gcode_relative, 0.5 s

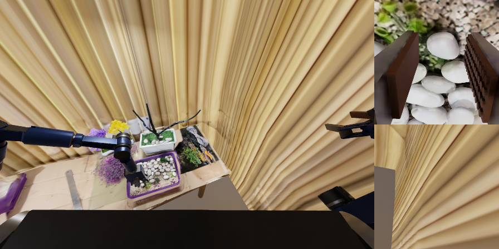R 333 -509 555, 80 0 -60, 28 -88 38, 75. L 308 264 61, 0 0 -100, -29 96 0, 30. Base. Camera 21 -2 844, 71 0 -70, 0 -100 0

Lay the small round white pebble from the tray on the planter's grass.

T2 G91 G1 X-0.2 Y0.0 Z-4.3 A0.0 B0.0 C0.0 S31.2
